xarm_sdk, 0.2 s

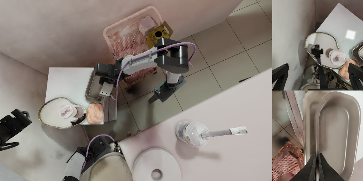R 242 1 175, 18 45 -87, 74 52 42, 3. L 272 349 422, 45 -3 -89, -3 -100 1, 90. Camera 2 -3 969, 12 -14 -98, -65 -76 3
right.set_servo_cartesian([241.8, 0.9, 174.7, 154.4, -14.1, 131.9])
right.set_gripper_position(29)
left.set_servo_cartesian([272.0, 348.6, 421.6, 179.2, -26.8, -1.4])
left.set_gripper_position(849)

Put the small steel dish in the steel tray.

right.set_servo_cartesian([245.4, -0.7, 161.0, 155.0, -13.2, 130.4])
right.set_gripper_position(0)
left.set_servo_cartesian([271.9, 348.6, 421.7, 179.2, -26.8, -1.4])
left.set_gripper_position(850)
